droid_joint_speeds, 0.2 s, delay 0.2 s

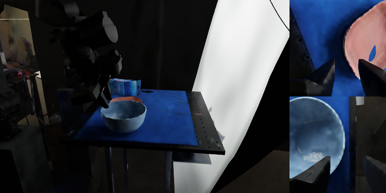R joints -10 91 76 -58 -16 -5, 348 -262 142, 33 22 -92, 1 -97 -23, 33. L joints -50 83 52 -34 -16 -121, 246 30 80, 47 -13 -87, 84 -23 49, 24. Camera 511 -755 354, -11 92 -37, 99 11 0

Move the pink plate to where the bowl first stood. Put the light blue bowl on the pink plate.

[0.00, 0.00, 0.00, 0.00, 0.00, 0.00, 0.61, 0.00, -0.02, -0.01, -0.01, 0.00, 0.00, 0.72]
